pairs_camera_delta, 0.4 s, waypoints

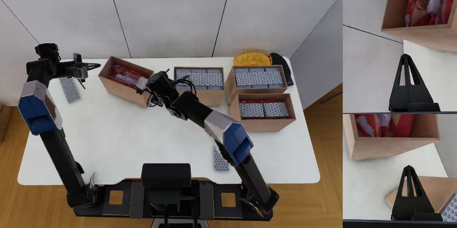R -54 -110 837, -32 -40 86, 48 -85 -21, 0. L -308 -203 879, 79 -25 55, -1 90 43, 0. Camera 861, -2 -38 -92

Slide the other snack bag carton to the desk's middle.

R: position x=-12 y=+9 z=+18 rotation rx=+0.1 ry=-0.1 rz=+1.2 | L: position x=+1 y=+9 z=+19 rotation rx=-0.6 ry=+0.5 rz=+1.5
